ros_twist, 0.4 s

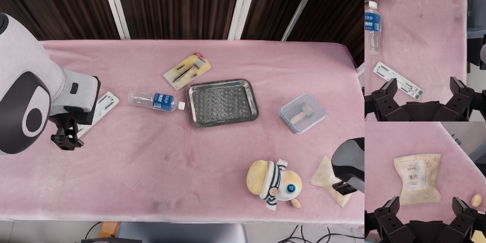R 320 -465 106, 1 0 -100, -77 64 -1, 85. L 334 262 313, 2 0 -100, -100 -2 -2, 85. Camera 126 -7 868, 40 5 -92, 9 -100 -2

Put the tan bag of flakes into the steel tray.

right_twist: {linear: {x: 0.000, y: -0.001, z: -0.020}, angular: {x: 0.00, y: -0.01, z: -0.01}}
right_gripper: {position: 0.085}
left_twist: {linear: {x: 0.000, y: 0.000, z: 0.000}, angular: {x: 0.00, y: 0.00, z: 0.00}}
left_gripper: {position: 0.085}
